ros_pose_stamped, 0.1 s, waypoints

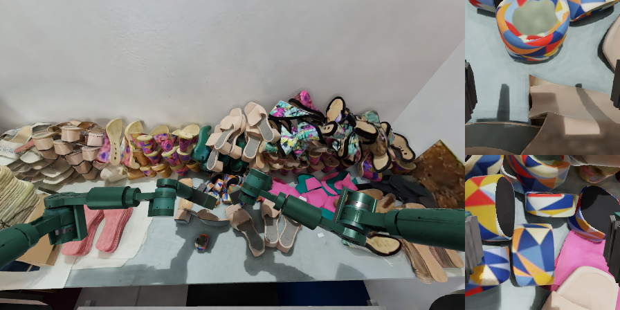R 490 -89 103, 60 -15 -79, 24 -90 35, 64. L 419 111 108, 29 -24 -93, -43 -90 10, 71. Base. Camera 60 -1 836, 64 0 -77, 0 -100 0
right_pose: {position: {x: 0.4899, y: -0.0887, z: 0.1032}, orientation: {x: 0.930, y: 0.170, z: 0.296, w: 0.136}}
right_gripper: {position: 0.0639}
left_pose: {position: {x: 0.4193, y: 0.1108, z: 0.1085}, orientation: {x: 0.959, y: -0.210, z: 0.168, w: 0.086}}
left_gripper: {position: 0.0713}
base: {forward: 0.0000, left: 0.0000, turn_left: 0.000}

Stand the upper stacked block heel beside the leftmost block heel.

right_pose: {position: {x: 0.4902, y: -0.0889, z: 0.1035}, orientation: {x: 0.930, y: 0.170, z: 0.297, w: 0.136}}
right_gripper: {position: 0.0633}
left_pose: {position: {x: 0.4490, y: 0.0971, z: 0.1011}, orientation: {x: 0.946, y: -0.262, z: 0.184, w: 0.059}}
left_gripper: {position: 0.0707}
base: {forward: 0.0000, left: 0.0000, turn_left: 0.001}
